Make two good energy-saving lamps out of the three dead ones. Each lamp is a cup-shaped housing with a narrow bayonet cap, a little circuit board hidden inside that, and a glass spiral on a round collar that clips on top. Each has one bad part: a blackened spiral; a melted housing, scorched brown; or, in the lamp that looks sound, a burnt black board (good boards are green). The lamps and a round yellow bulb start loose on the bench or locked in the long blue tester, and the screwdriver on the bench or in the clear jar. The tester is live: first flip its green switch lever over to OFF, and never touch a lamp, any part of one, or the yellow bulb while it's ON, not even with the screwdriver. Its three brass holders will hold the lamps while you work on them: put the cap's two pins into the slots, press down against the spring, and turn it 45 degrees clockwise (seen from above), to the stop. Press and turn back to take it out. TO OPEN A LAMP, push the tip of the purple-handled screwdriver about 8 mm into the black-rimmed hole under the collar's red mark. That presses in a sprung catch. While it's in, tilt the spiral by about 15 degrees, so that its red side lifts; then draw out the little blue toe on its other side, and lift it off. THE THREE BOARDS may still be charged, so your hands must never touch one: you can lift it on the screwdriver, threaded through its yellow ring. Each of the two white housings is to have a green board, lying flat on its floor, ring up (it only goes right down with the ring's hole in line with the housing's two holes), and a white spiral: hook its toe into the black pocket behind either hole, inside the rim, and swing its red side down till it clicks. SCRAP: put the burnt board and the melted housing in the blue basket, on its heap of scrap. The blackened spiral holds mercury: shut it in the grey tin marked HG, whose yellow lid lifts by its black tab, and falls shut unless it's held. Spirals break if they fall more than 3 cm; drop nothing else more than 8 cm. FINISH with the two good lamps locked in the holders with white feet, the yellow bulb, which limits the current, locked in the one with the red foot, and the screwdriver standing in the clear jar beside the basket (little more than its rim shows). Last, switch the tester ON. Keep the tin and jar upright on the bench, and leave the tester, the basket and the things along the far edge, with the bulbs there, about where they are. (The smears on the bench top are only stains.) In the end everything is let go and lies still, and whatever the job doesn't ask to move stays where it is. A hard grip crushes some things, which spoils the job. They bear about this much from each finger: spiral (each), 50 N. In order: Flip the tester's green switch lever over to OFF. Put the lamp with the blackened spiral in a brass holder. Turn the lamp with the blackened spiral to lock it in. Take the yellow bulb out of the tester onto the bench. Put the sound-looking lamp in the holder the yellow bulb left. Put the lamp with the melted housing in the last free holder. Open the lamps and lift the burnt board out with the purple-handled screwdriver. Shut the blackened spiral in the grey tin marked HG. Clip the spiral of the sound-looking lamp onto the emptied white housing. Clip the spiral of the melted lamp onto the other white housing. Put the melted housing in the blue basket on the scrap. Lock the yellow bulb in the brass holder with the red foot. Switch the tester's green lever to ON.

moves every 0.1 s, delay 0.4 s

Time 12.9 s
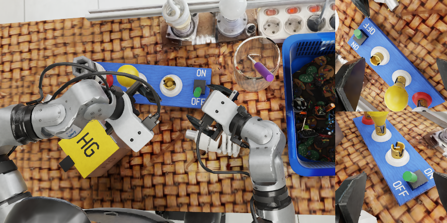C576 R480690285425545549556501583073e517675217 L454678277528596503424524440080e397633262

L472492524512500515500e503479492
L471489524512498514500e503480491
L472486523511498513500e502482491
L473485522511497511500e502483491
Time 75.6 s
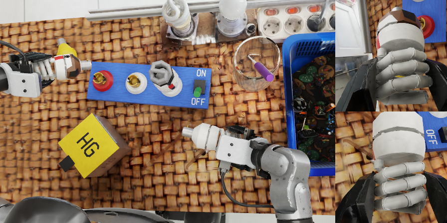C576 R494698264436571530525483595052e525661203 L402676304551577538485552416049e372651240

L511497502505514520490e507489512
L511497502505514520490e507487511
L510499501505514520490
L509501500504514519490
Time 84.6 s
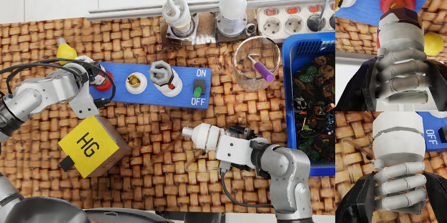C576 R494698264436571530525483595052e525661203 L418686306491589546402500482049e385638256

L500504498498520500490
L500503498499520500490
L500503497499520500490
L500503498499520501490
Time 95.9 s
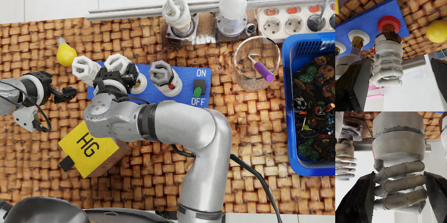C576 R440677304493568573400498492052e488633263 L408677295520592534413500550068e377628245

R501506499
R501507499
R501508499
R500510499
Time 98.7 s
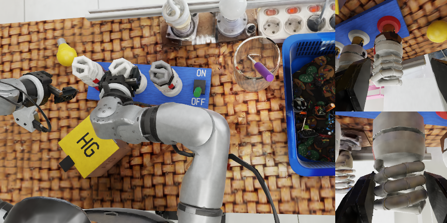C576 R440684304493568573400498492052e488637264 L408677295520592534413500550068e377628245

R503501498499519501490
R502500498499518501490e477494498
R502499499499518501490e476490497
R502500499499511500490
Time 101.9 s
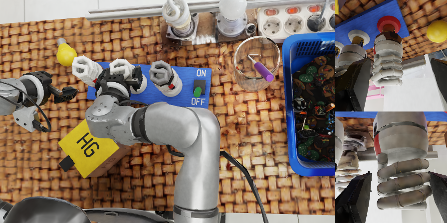C576 R441683304496569573400497498062e484633264 L408677295520592534413500550068e377628245

R499501499500499500489
R499501498500499500489
hold
hold
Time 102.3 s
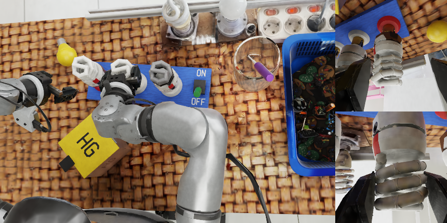C576 R440683304490568572401497490052e487632263 L408677295520592534413500550068e377628245

R500502500
R500504500
R500504500
R499503499
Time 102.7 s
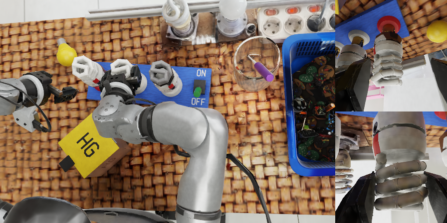C576 R440683304490568572401497489052e487632263 L408677295520592534413500550068e377628245

R500502499499506500490
R501502499499513500490
R501502499499518500490
R502501499499520501490
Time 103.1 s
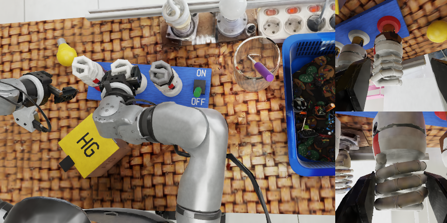C576 R440684304490568573401497489052e487632263 L408677295520592534413500550068e377628245

R503500499499520502490
R503500499499520502490
R502500499499520502490
R502500499499521501490
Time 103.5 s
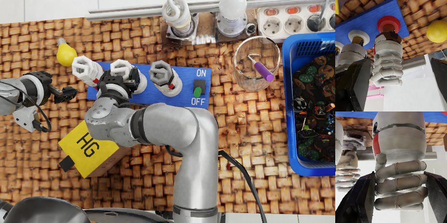C576 R440684303499567574400499499052e483633264 L408677295520592534413500550068e377628245

R501498499499513501490e483493497
R501496500499505501490e491487497
hold
hold
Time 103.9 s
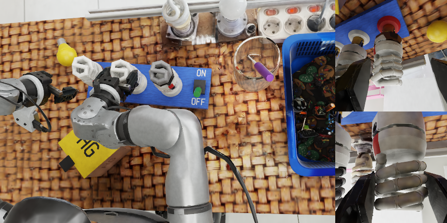C576 R441683303517567572403498525052e476635264 L408677295520592534413500550068e377628245

hold
hold
hold
hold
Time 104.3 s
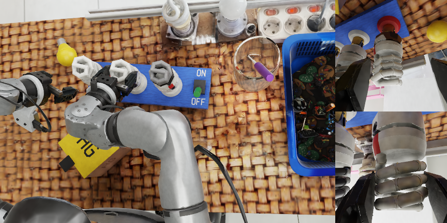C576 R441683303522568570405498531052e472633263 L408677295520592534413500550068e377628245

R500499500500500500514
R500499500500500500511
R500499501500500500508
hold
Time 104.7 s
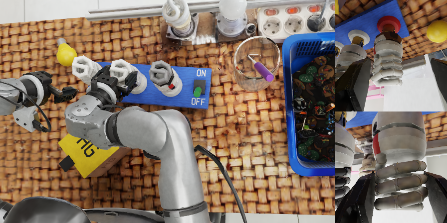C576 R441683303522568570405498531052e472633263 L408677295520592534413500550068e377628245

hold
hold
hold
hold
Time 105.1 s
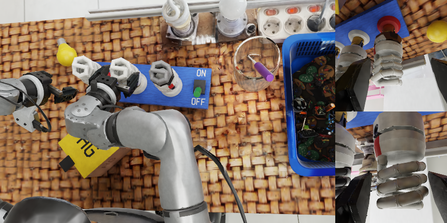C576 R441683303521568570405498531062e472633263 L408677295520592534413500550068e377628245

R497489492
R495478483
R495466477498501505500
R497462477495502509500e510465492
R501460482491503514468e520464491
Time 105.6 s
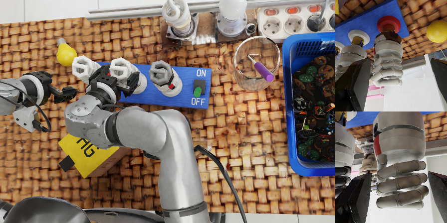C576 R441682303522568570405498531062e473632262 L408677295520592534413500550068e377628245

R503462485488503517468
R505465489486503519479
R503463489487501520500
R499475492492500513500e517486491
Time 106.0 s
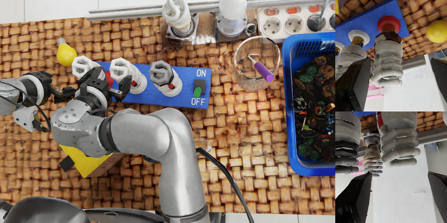C576 R440669298519570569406492534056e475624261 L408677295520592534413500550068e377628245

R498488495496499506500e506490494
R496500497
R501504500
R501502501
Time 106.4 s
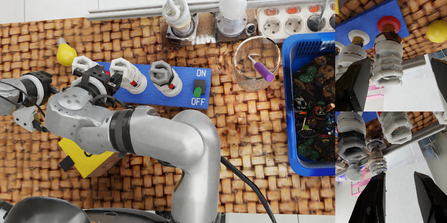C576 R443657295508581558411479540030e484616258 L408677295520592534413500550068e377628245

R501502500
hold
R500502500499501501500e501502501
R501503501498502504500e504505502
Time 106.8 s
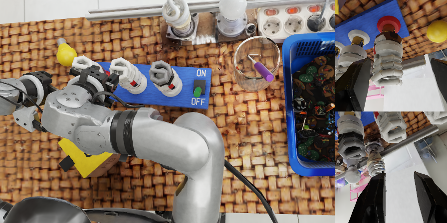C576 R442654294503583556411476540030e486614257 L408677295520592534413500550068e377628245

R502504501496505509500e508509504
R502504501493507514500e513514506
R503504502492509519500e517519506
R507503504490512522500e522523506
R512502506490515525500e525526504
R516501508490518527500e527529501
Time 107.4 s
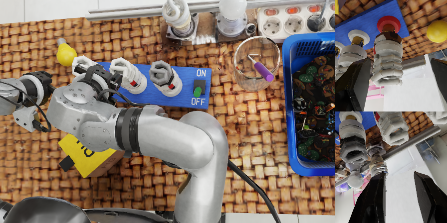C576 R443656294500585552415473545030e488616258 L408677295520592534413500550068e377628245

R523500511491522528500e529530497
R530500512491525528500e530531493
R539501513492528527500e531531488
R547501512493531525500e531530484
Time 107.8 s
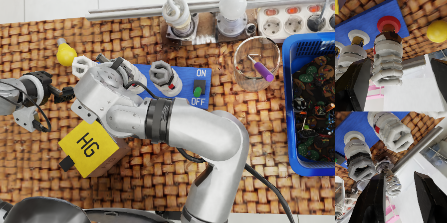C576 R447659296488590542429463560030e495623260 L408677295520592534413500550068e377628245

R554502510495533523500e530527479
R559502507496534520500e528524476
R563503503497533517500e526520473
R564502498498533514500e523516471
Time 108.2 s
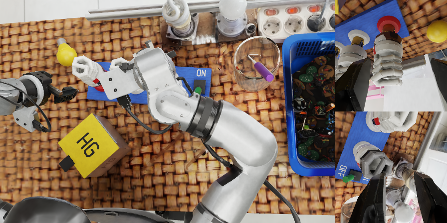C576 R459664299472590534467458584030e506635258 L408677295520592534413500550068e377628245

R564501493499532511500e521512470
R561499490500530508500e518508471
R556497488501527505500e515504473
R550495487501524503500e512501475
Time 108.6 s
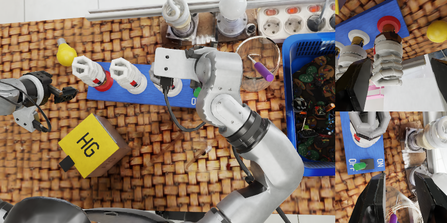C576 R484669301467586538521467592030e518646248 L408677295520592534413500550068e377628245

R542494487502520501500e510499479
R534493488502516500500e508499482
R525493490502512499500e505498486
R515493494502507499500e503498492
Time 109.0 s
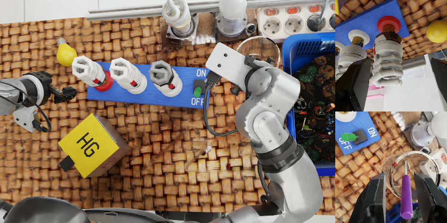C576 R505673297475586545556475579030e524649238 L408677295520592534413500550068e377628245

R507495497502503499500e502499496
R503496499
R501497500
R501497500
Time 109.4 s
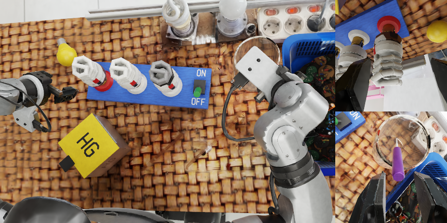C576 R517672293483586549570476567030e527649232 L408677295520592534413500550068e377628245

R501497500
R501497500
R500498500
hold
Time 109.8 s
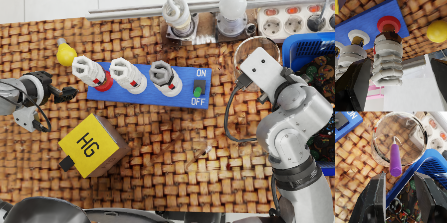C576 R518672292483585549572476566030e527649231 L408677295520592534413500550068e377628245

hold
hold
hold
R501504502 L504495500500502500500
R501509504 L507490500500503499500
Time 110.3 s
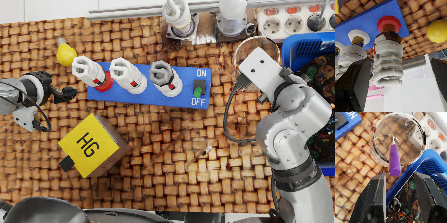C576 R518671292484585550571474566030e527649231 L408677295520592534413500550068e377628245

R501513505 L509487500500504499500
R499515505 L510486501500504498500
R499513505 L510486500500504499500
R499512505e500501500 L509486500500504499500
R499512505e500501499 L509486500500504499500
